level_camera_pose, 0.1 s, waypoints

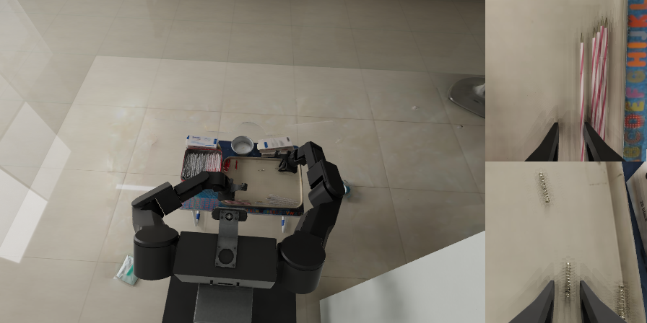R 209 1236 721, -51 86 7, 15 1 99, 22. L -32 1236 561, 35 94 -1, -6 1 -100, 21. Camera 1248, 1 85 52, 100 -1 0
R552809430449586507515501599022 L492809390535594499494501400021

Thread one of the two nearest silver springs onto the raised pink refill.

R551810430451587506514501599022 L491810390535594498496500400021
